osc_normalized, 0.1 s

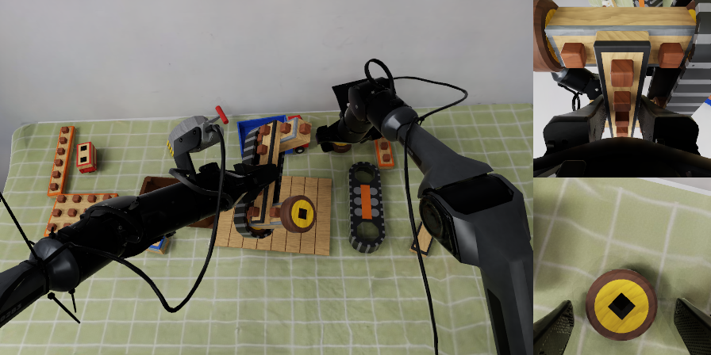R 545 -130 20, 31 8 -95, 26 -96 1, 78. L 333 32 220, 56 -75 -36, 32 59 -74, 31. Camera 13 -3 711, 54 5 -84, 1 -100 -5

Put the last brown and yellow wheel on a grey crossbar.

[0.004, 0.000, -0.010, 0.000, 0.000, 0.000, -0.57, 0.000, 0.000, 0.000, 0.000, 0.000, 0.000, 0.65]
